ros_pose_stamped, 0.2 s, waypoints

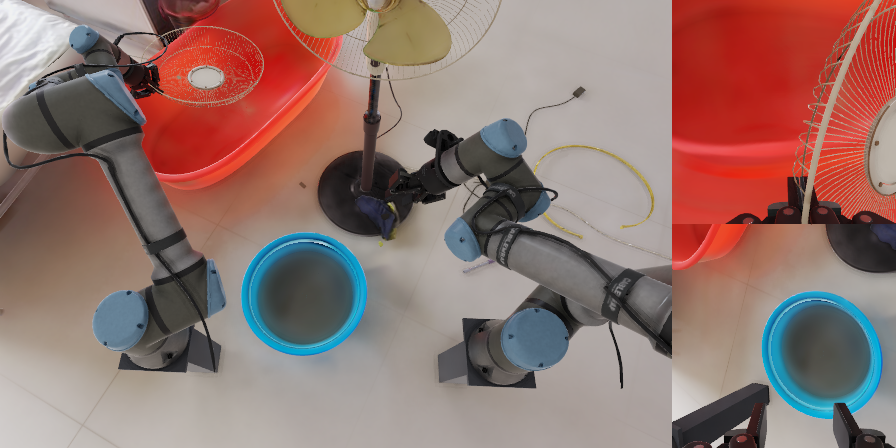R 321 -150 644, 3 53 -85, -4 -85 -53, 48. L 805 608 417, 28 -25 -93, 77 -52 37, 4. Camera -158 -13 1544, 41 1 -91, 4 -100 1
right_pose: {position: {x: 0.3208, y: -0.1497, z: 0.6437}, orientation: {x: -0.961, y: 0.023, z: -0.008, w: 0.275}}
right_gripper: {position: 0.0479}
left_pose: {position: {x: 0.8052, y: 0.6080, z: 0.4174}, orientation: {x: 0.868, y: 0.458, z: 0.067, w: 0.180}}
left_gripper: {position: 0.0035}

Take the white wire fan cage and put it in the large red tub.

right_pose: {position: {x: 0.3213, y: -0.1493, z: 0.6442}, orientation: {x: -0.962, y: 0.026, z: -0.007, w: 0.272}}
right_gripper: {position: 0.0478}
left_pose: {position: {x: 0.8222, y: 0.6307, z: 0.3954}, orientation: {x: 0.850, y: 0.490, z: 0.078, w: 0.178}}
left_gripper: {position: 0.0000}
